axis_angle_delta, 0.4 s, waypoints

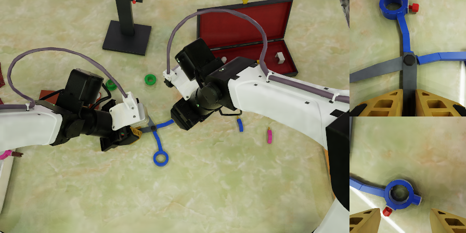R 327 -62 41, 23 22 -95, 68 -73 0, 48. L 287 66 15, 14 -69 -71, -98 -21 1, 12. Camera 2 3 707, 42 -4 -91, -2 -100 4

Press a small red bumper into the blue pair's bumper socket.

right position: 0.0 1.4 1.0; rotation: 0.20 -0.06 0.98 38.5; gripper: 6.3
left rotation: 0.71 0.18 0.68 0.7; gripper: 0.0
